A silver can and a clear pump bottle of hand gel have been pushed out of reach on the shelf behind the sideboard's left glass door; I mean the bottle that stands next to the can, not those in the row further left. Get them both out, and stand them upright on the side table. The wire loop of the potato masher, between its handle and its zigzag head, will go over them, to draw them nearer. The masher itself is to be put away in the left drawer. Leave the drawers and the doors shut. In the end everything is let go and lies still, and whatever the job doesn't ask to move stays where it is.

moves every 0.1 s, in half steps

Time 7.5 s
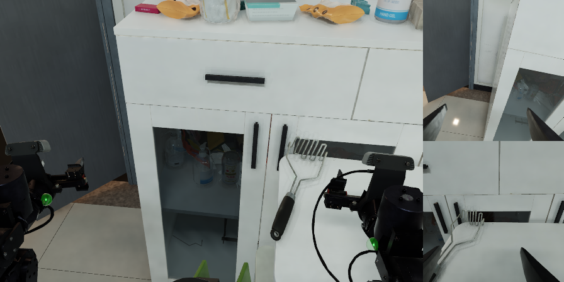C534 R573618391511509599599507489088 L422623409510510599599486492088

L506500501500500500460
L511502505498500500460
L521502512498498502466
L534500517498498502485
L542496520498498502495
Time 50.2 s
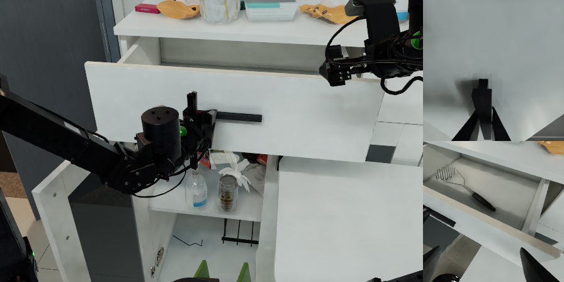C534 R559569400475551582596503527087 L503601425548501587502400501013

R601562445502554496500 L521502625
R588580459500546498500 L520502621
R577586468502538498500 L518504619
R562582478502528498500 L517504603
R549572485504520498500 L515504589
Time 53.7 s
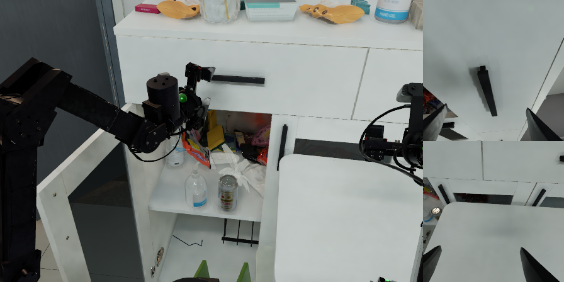C534 R584599388513551585599501485087 L500603456551499586518402489087

L468652479493512587500
L470654479493514589500
L466656477493514589500
L463658476493514589500
L461662474491512589500
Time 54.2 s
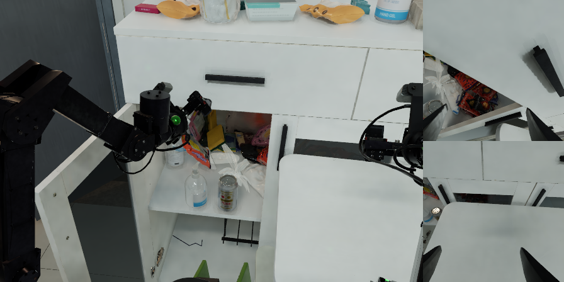C534 R584599388513551585599501485087 L493622456550520584566429478087

L460680480491514587500
L454692487491514585500
L456700499489514573500
L462692506492516561500
L467686511491516549500
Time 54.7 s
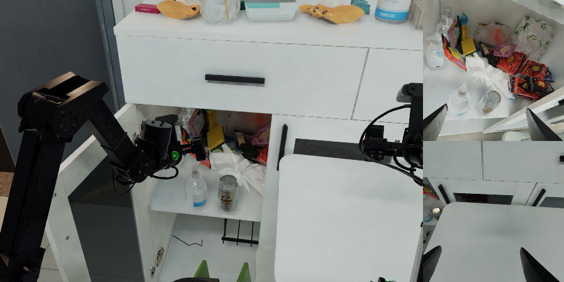C534 R584599388513551585599501485087 L486654462542538583590469469087

L471680511490516543500
L473678509488516539500
L473676507488516537500
L474662501488514535500
L475650494485512532500
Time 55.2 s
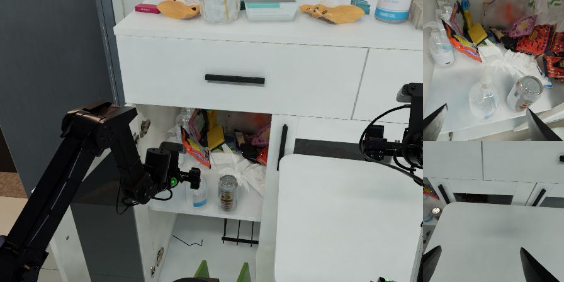C534 R584599388513551585599501485087 L482682473540542582591491460087

L480630486483512528500
L480618480482510524500
L483600472480508520500
L484588465480506516500
L486572461479504514500
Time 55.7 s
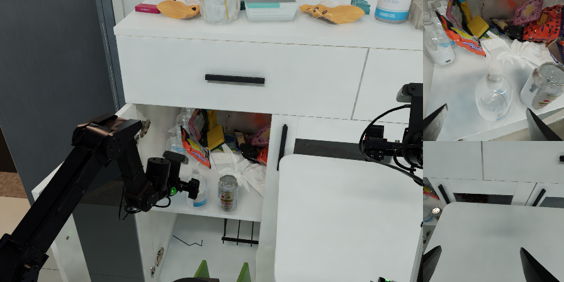C534 R584599388513551585599501485087 L480693477540543581590500456087

L486566457477502512500
L488562457477502512500
L488562457477502510500
L488564457477502510500
L488564457477502510500
L488552465481502510500
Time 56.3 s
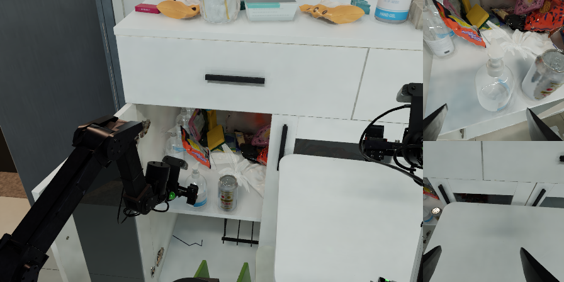C534 R584599388513551585599501485087 L479698474538549578590500456087

L494532477486500505500
L497516486492500503500
L499510492
L498504496
L498502500
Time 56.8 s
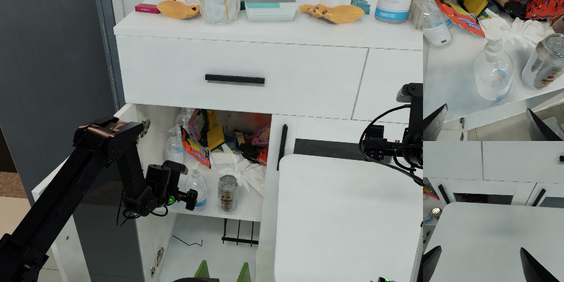C534 R584599388513551585599501485087 L479701471538553576590500455087

hold
hold
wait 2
L505506506
L509512511
L518526522500502500500
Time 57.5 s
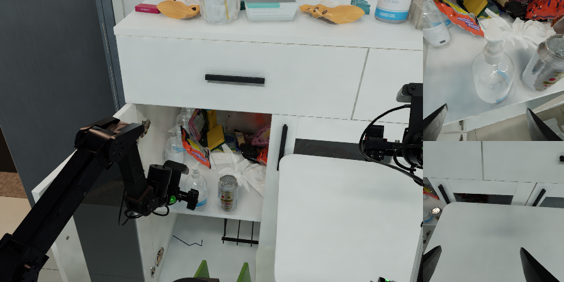C534 R584599388513551585599501485087 L480702474538552576590500455087

L525538532
L526536536
L524532534
L522524536
L520520536
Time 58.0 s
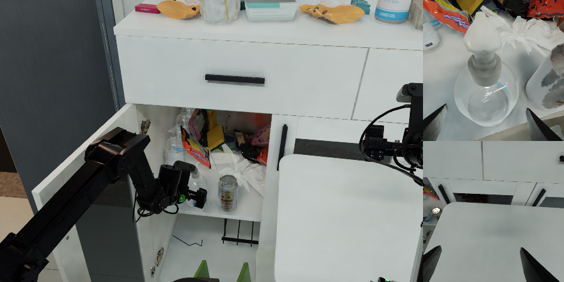C534 R584599388513551585599501485087 L486709483539552576589500455087

L517516530
L513514525
L508512515
L505508510
L502502504498502502460
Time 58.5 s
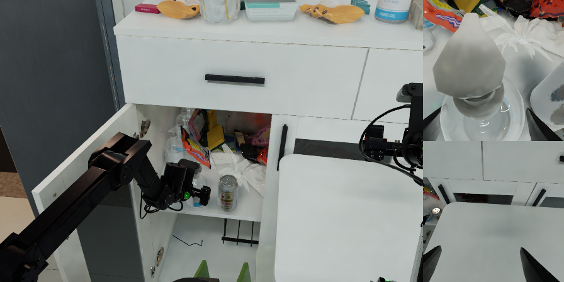C534 R584599388513551585599501485087 L488712488538553576589500455080

L500500502500502500460
L502500500500502500460
L502500500500502500460
L502500500500502500460
L502490498
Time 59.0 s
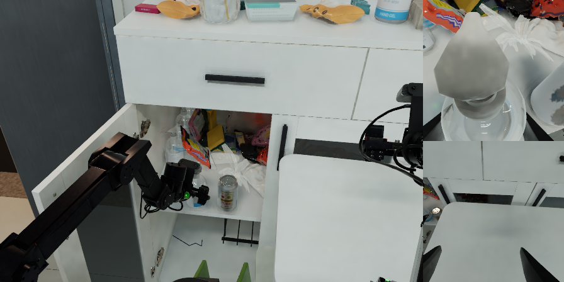C534 R584599388513551585599501485087 L488712488538553576589500455074

L499480494
L495462486
L492444483
L490432483506498497490
L493422489512498495490
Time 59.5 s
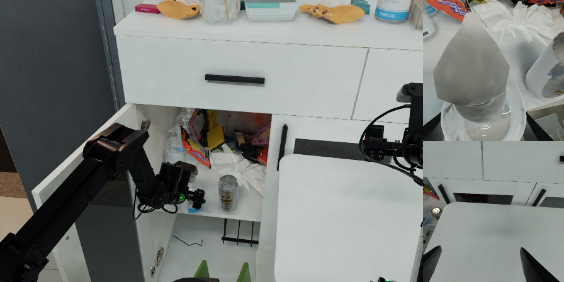C534 R584599388513551585599501485087 L484709479537560571589500454074

L496420498515498492490
L498424502517500492490
L501436508515500492490
L503444514516498494490
L508452517514498495490
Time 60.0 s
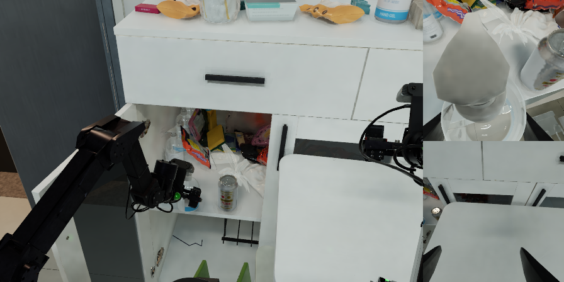C534 R584599388513551585599501485087 L482704475537559571589499454074

L508454521514498495490
L508456523514498495490
L508458523514498495490
L508460523514498495490
L508460523514498495490
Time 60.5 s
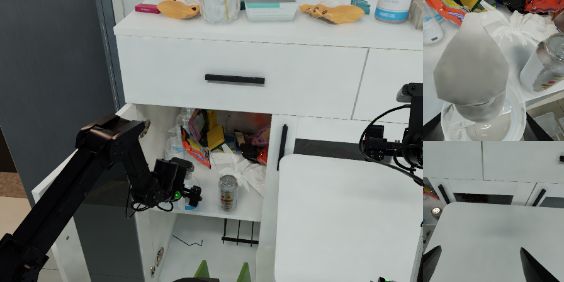C534 R584599388513551585599501485087 L483702475538558572589500454074

L506466519512498495490
L503476514508500495490
L503488506
L502496502
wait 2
L503486492
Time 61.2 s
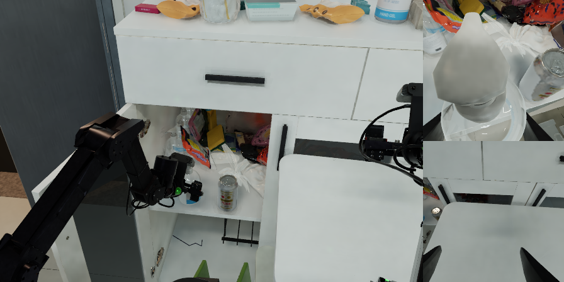C534 R584599388513551585599501485087 L483698477538554575589500454074

L504474483
L510444461502504500490
L516420442500508500490
L521398429502510500490
L520388424500510500490
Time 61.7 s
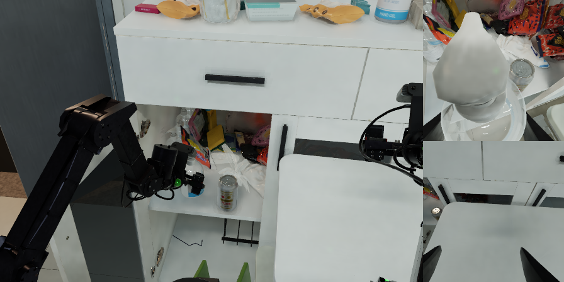C534 R584599388513551585599501485087 L487679466543552573586500449074

L528392423498510502490
L534400424496512502490
L553406432496514502490
L566412441494514505490
L581418449494516505490
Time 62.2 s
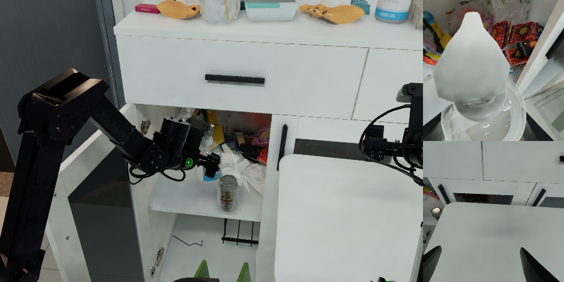C534 R584599388513551585599501485087 L501651450552551568579500439074

L588418459494516505490
L593422462494516505490
L593424462495516507490
L605440461497516506490
L615452462496516504490
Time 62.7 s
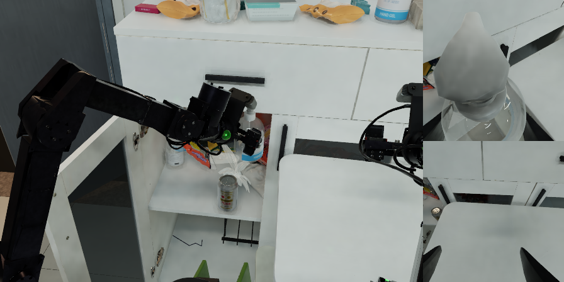C534 R584599388513551585599501485087 L527628442563550560569500427074

L623486465495516507490
L625512467495514509490
L610526473495510509490
L596528476497508506490
L571526487496504504490
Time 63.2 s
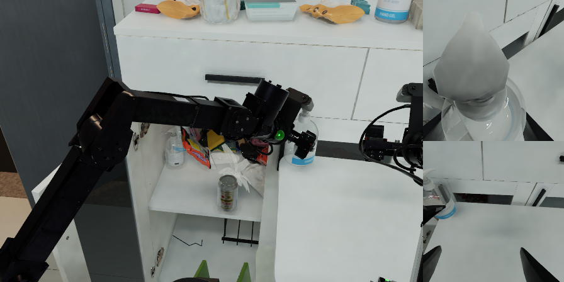C534 R584599388513551585599501485087 L556627435569552551559500419074

L554526492498502504490
L534532497
L524538498
L514542499
L508544499
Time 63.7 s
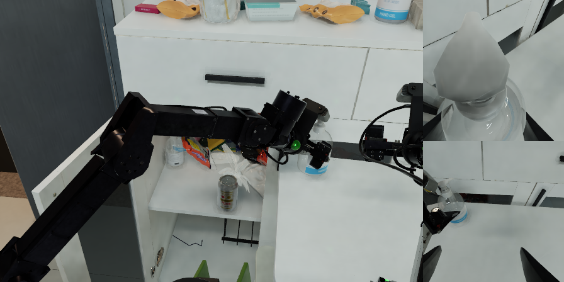C534 R584599388513551585599501485087 L563634433569554549558500419074

L504536502
L502530502
L500522502
L500516502
L500512502
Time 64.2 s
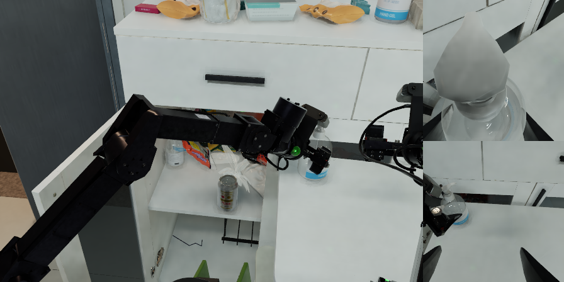C534 R584599388513551585599501485087 L564637434569553550558500419074

L500512502
L500514500
L498512500
L498508500
L500504500
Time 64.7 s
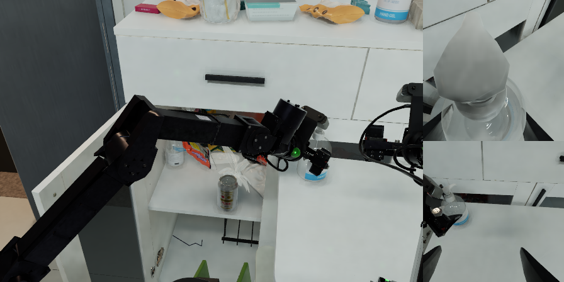C534 R584599388513551585599501485087 L563638434568554550559501419074

hold
hold
hold
hold
L500498500500500500514
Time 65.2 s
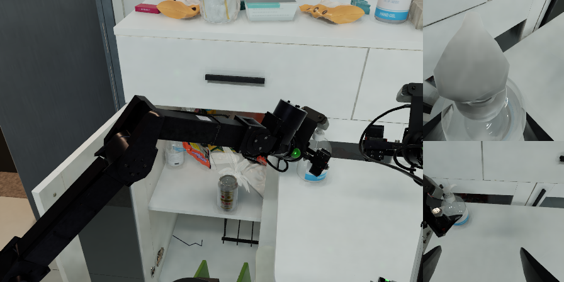C534 R584599388513551585599501485087 L564638434568554550559501419074

L500498500500500500514
L500498500500500500512
L492516497497500506500
L485518491497500506500
L481512488497500506500
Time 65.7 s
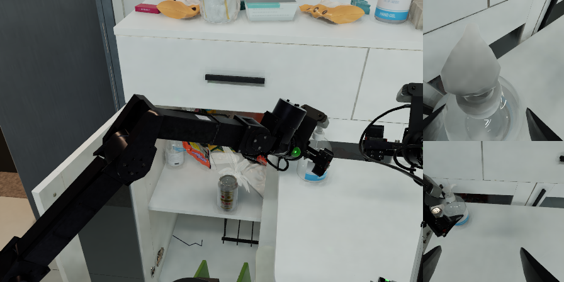C534 R584599388513551585599501485087 L563637433568553551559501419087

L466496477
L454482466
L442470462
L432466463
R494502503 L409452471498494502500
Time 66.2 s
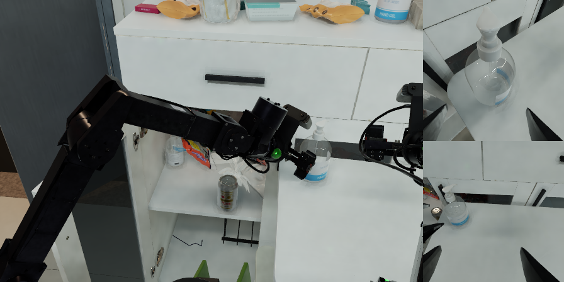C534 R584599388513551585599501485087 L549631425568554550559501419087

R486502503 L393438479496490502500
R475508509498500500500 L382432484496490504500
R465512514498500500500 L378440484495490507500
R458516518498500500500 L375452481493488511500
R452514519500502500500 L373458481491488511500
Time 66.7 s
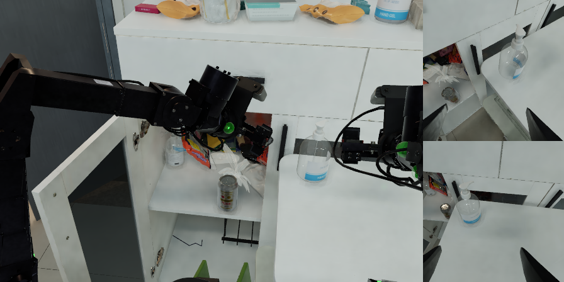C534 R573601391507552585600500491087 L522612420563555555566500425087

R444516524500502500500 L366474484487484511460
R440518526498502500500 L362488488485482514460
R423524532498500500500 L358508490482480516460
R407526538498498500500 L356520491480478516460
R396532543500498502500 L358528490477478514465
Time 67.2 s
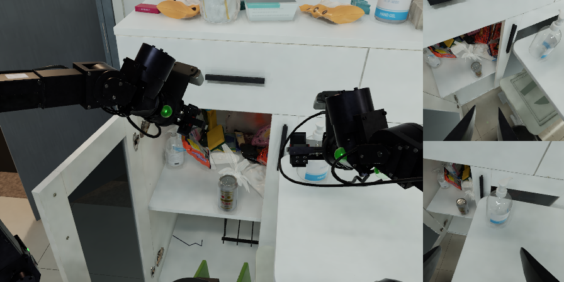C534 R551609399501556583600499500087 L488606419549564559578498437017

R390532547500500502500 L360530490477478514482
R393544555500502502500 L360530490477478514500
R400552561 L358530490477478512500
R416568565504508504500 L360530488477480512500
R427576570504510504500 L362528488475480515500
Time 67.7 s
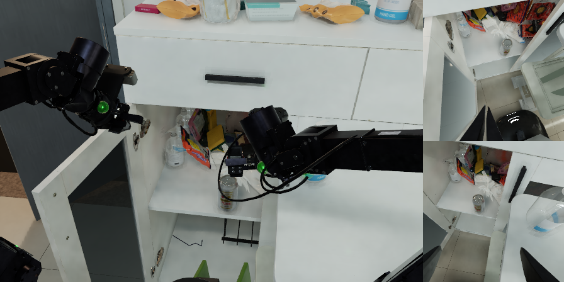C534 R526626412500560580600498501087 L453609419530575559590497457003

R437586573504512504500 L366528486475482513500
R441588574504514504500 L366526486475482513500
R447592576504514504500 L382530488479486510500
R452592577504514504500 L396538489481490508500
R466596580506514503500 L423550492484494504500
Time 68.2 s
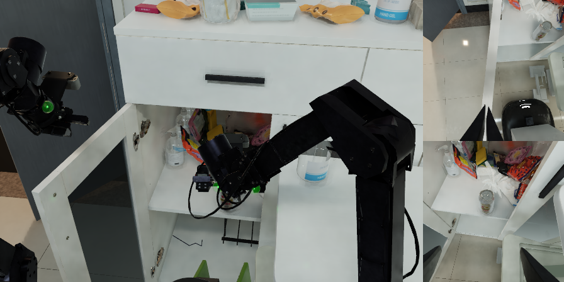C534 R511653429505562578600499494087 L423613418514584552597500474003

R478598583506512501500 L441560492486496503500
R495600585506510501500 L457566496490500501500
R503600586504508502500 L464570502494500501500
R505600586504506500500 L476568504
R505600586504506500500 L484564506
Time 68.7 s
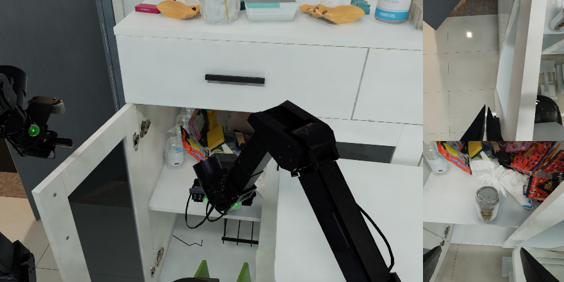C534 R510680449510561579599500488087 L412628418510587549597501477003

R506590574 L492548503
R507580566 L498536500496504496500
R506560554502502500500 L502520500496504496500
R505548544 L504514496
R505530530 L503512494
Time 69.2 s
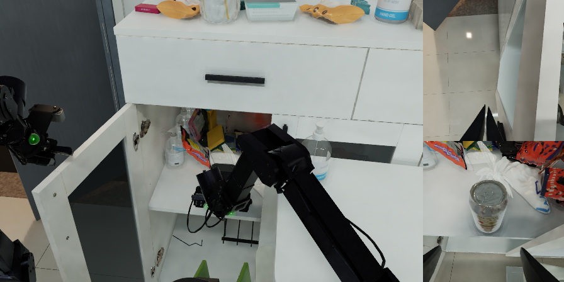C534 R510698462511560579599501486087 L411632419511586549597501476003

R506520517500502498500 L505512493
R505508510 L505510493
R504500504 L505512493
R504498500 L503510494
R506500499 L502506496
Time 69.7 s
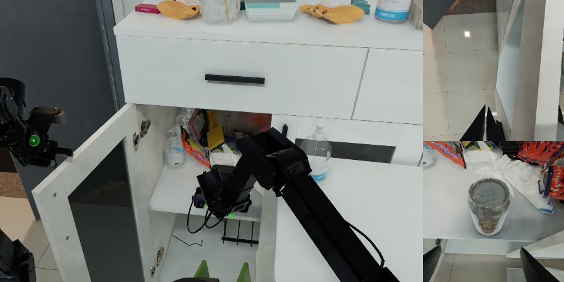C534 R510700464511560579599501486087 L411633418512587548597500476003

R506498499 L502502498
R504498500
R506498499
R504498502
R504498502
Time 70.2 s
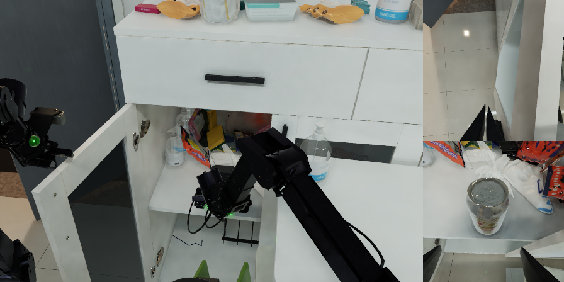C534 R511700464511561579599500486087 L412633418512587547597499476003

hold
hold
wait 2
R501504508
R502512518
R503528534
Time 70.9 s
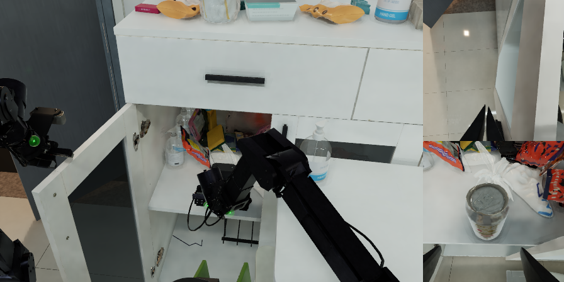C534 R511701467512559580599500485087 L412633418513587547597499475003

R504542542
R506540544
R504534542
R502526542
R502524540
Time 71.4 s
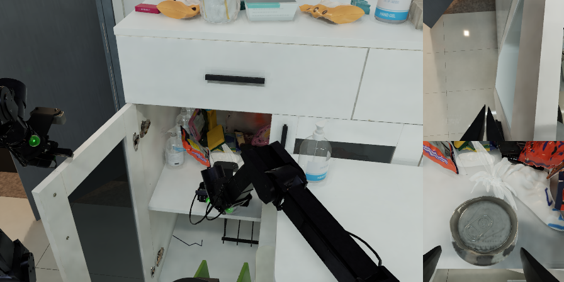C534 R513707478513559579599500484087 L412633418513587547597499475003

R501520530
R500518524
R497514514
R497512506
R496508502498498502460
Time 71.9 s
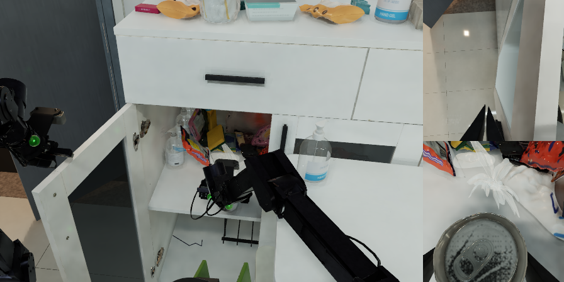C534 R514710483513560579599499484080 L412633418513587547597499475003

R496506500498498502460
R496504498500498502460
R494504499500498502460
R494504499500498502460
R494504499498498502460
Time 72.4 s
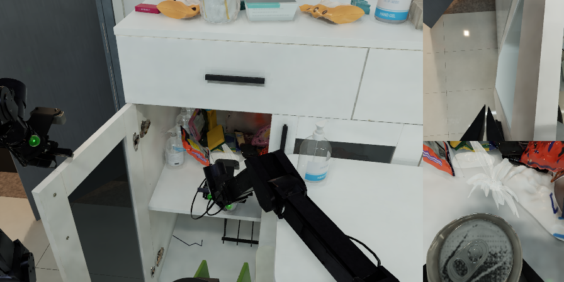C534 R514710483514560579599499484066 L412633418513587547597499475003

R494494497
R493486493
R492468483
R490450477
R485438475
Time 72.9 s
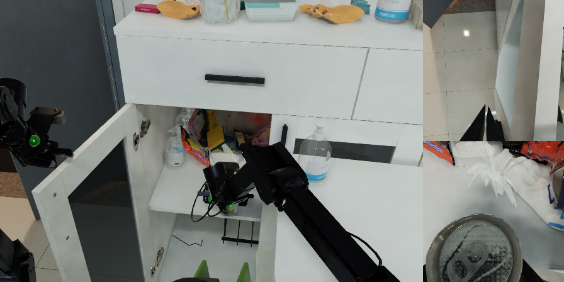C534 R514709476513565575599497486066 L412633418513587547597499475003

R486426479510502503490
R485422491517504504490
R490424499517506504490
R495436507515506505490
R499446510514506503490
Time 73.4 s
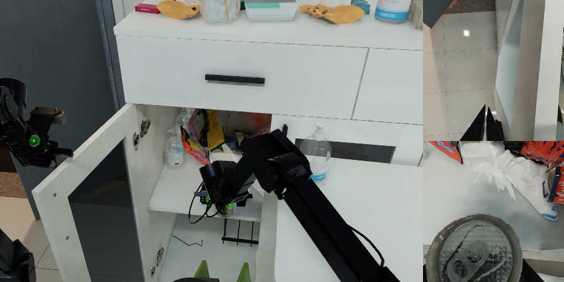C534 R512703470511565575599498488066 L412633418513587547597499475003

R500452516514506503490
R498456518514506503490
R498456522514506503490
R498456522514506503490
R498456522514506503490
R498456522514506503490
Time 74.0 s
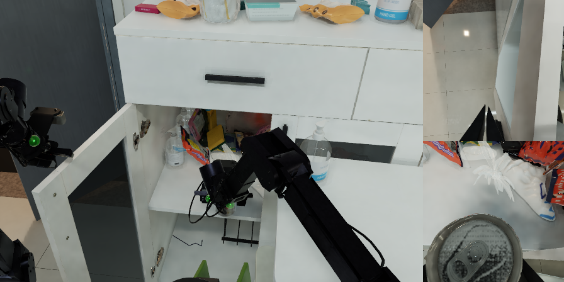C534 R512700470512563576599498487066 L412633418513587547597499475003

R498466518510504501490
R499482510506502501490
R500492504
hold
hold
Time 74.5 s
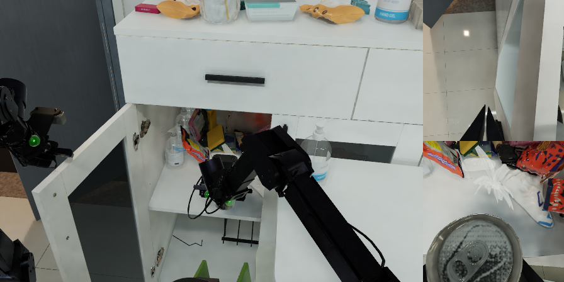C534 R512697472512561579599499485066 L412633418513587547597499475003

hold
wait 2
R499492490
R498486480
R493462450
R488444427
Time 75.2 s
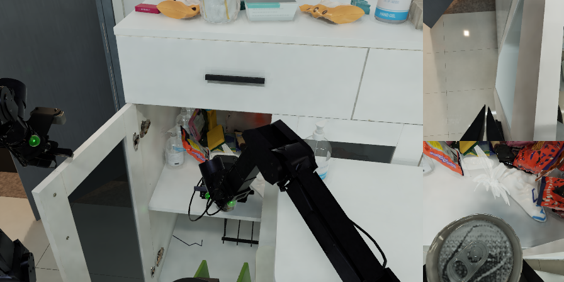C534 R512692465513561578599499485066 L412633418513587547597499475003

R487420411
R490410403
R501400407502498500490
R509398411
R520396420498496498490
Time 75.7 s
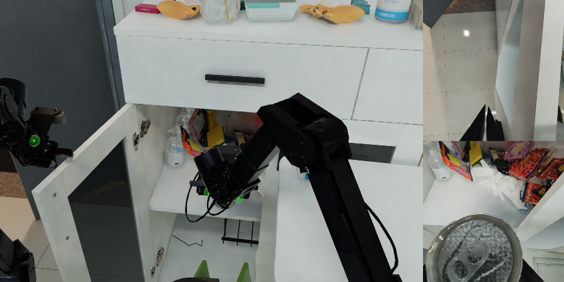C534 R510666443509559580599501488066 L412633418513587547597499475003

R526396423498494496490
R529396427496492496490
R526396425496490496490
R530400424493490495490
R532406422493488495490
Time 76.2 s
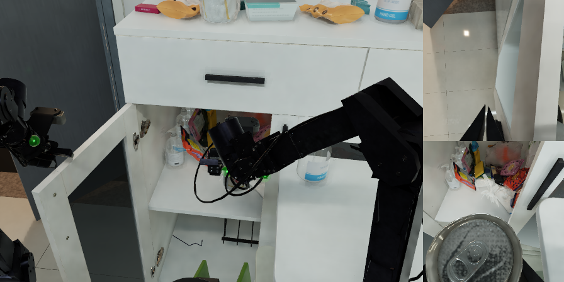C534 R517635426504557582600503494066 L412633418513587547597499475003

R560428421491488493490
R584448421491486493490
R607488431491488493490
R619512442491488493490
R606528453491488495490
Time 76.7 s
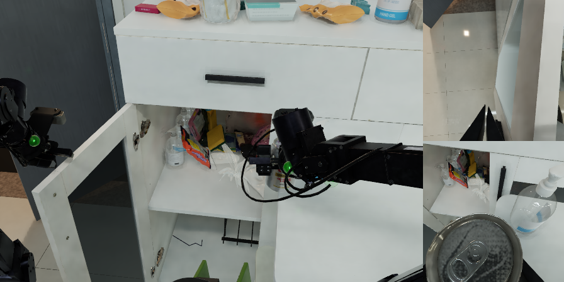C534 R542625410500558582600501499066 L412633418513587547597499475003

R589526463494486497490
R562526474494486499490
R544526479494486499490
R523532486494486501490
R511536491494488501490
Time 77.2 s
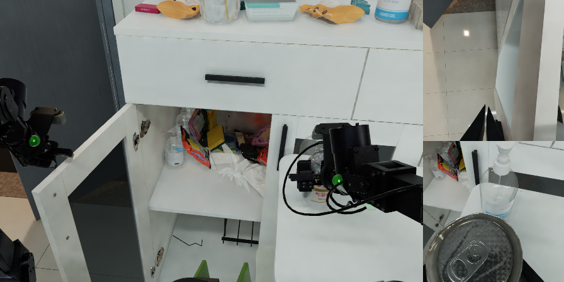C534 R558630404499559581600499502066 L412633418513587547597499475003

R500538496496490500490
R494534501498492502490
R490528505500492504490
R488524505500494504490
R488514505498494502490
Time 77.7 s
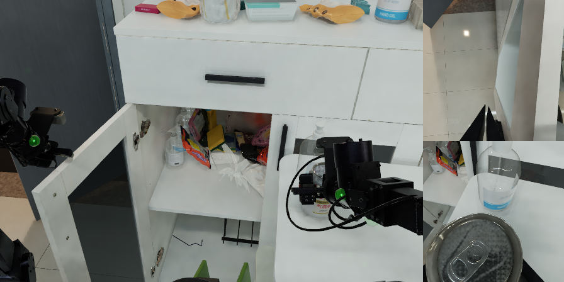C534 R559636403498559581600499503066 L412633418513587547597499475003

R488506505498494502490
R488508503496494502490
R488508501496494502490
R490508501496494502490
R490508501496494502490
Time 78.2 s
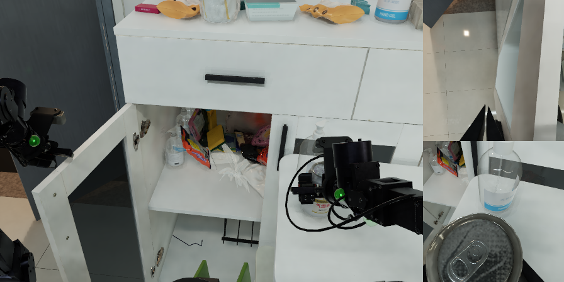C534 R559636404497559581600499504066 L412633418513587547597499475003

R492508501496496502490
R494508499
R494508497
R496506496
R496506496
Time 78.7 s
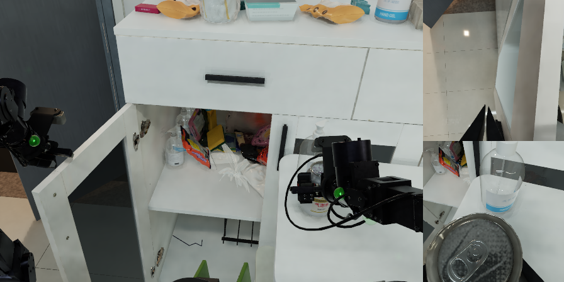C534 R558636404496559581600500505066 L412633418513587547597499475003

R498506496
R498506496
R498506496
R498506496
R500506496
R500506496
R500506496
R500504496
R500504498
R500504498
R500504498
R500504498
R500504498
